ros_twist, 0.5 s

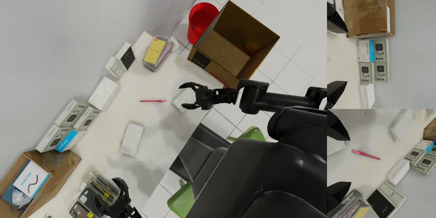R 286 -219 124, 71 41 -57, 67 -64 38, 84. L 348 319 190, 96 -15 -25, -16 -99 -2, 94. Camera 296 -63 857, 3 -7 -100, -82 -57 2

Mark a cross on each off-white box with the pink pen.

right_twist: {linear: {x: 0.044, y: 0.033, z: 0.006}, angular: {x: -0.33, y: -0.14, z: 0.61}}
right_gripper: {position: 0.077}
left_twist: {linear: {x: -0.020, y: 0.055, z: 0.013}, angular: {x: 0.00, y: 0.00, z: 0.00}}
left_gripper: {position: 0.094}
